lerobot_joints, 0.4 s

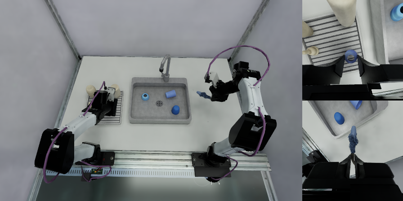R joints -14 86 78 -73 -32 -73, 287 -311 183, 25 48 -84, 88 -47 -1, 11. L joints -11 68 27 -6 0 -1, 276 251 52, 65 -13 -75, -18 -98 1, 43. Camera -169 15 931, 50 0 -86, 1 -100 1
{"right_j1.pos": -13.6, "right_j2.pos": 86.2, "right_j3.pos": 77.9, "right_j4.pos": -72.9, "right_j5.pos": -32.2, "right_j6.pos": -72.8, "right_grip.pos": 12, "left_j1.pos": -11.2, "left_j2.pos": 68.2, "left_j3.pos": 26.6, "left_j4.pos": -6.3, "left_j5.pos": 0.1, "left_j6.pos": -0.7, "left_grip.pos": 47}

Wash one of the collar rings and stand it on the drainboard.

{"right_j1.pos": -13.6, "right_j2.pos": 86.2, "right_j3.pos": 77.9, "right_j4.pos": -72.9, "right_j5.pos": -32.3, "right_j6.pos": -72.8, "right_grip.pos": 0, "left_j1.pos": -10.9, "left_j2.pos": 67.8, "left_j3.pos": 24.6, "left_j4.pos": -5.9, "left_j5.pos": 0.0, "left_j6.pos": -0.8, "left_grip.pos": 0}
